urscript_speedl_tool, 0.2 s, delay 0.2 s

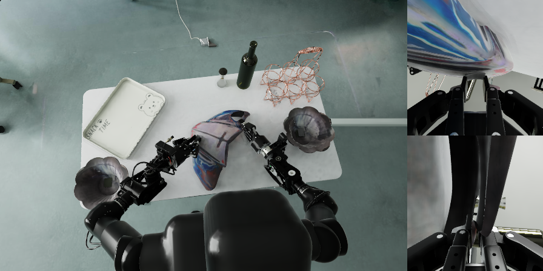R 164 1100 420, -53 20 82, -8 -98 18, 10. L -44 1077 333, 62 38 69, -79 35 51, 27. Camera 1166, -1 95 31, 100 1 0

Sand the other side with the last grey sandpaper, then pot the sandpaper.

speedl(in_tool([0.000, 0.000, 0.000, 0.00, 0.00, 0.00]), a=5) # right
rq_move(255) # right
speedl(in_tool([0.006, 0.036, 0.001, 0.07, -0.05, -0.31]), a=5) # left
rq_move(255) # left
